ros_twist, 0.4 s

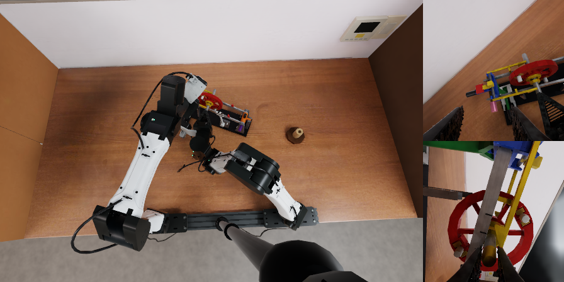R 420 58 125, 99 -15 -4, 5 11 99, 12. L 421 117 293, 76 -20 -62, -53 -75 -41, 40. Camera 29 56 949, 31 -2 -95, -5 -100 0

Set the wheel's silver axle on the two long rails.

right_twist: {linear: {x: 0.012, y: 0.024, z: 0.005}, angular: {x: 0.00, y: 0.00, z: 0.00}}
right_gripper: {position: 0.000}
left_twist: {linear: {x: 0.000, y: 0.000, z: 0.000}, angular: {x: 0.00, y: 0.00, z: 0.00}}
left_gripper: {position: 0.040}
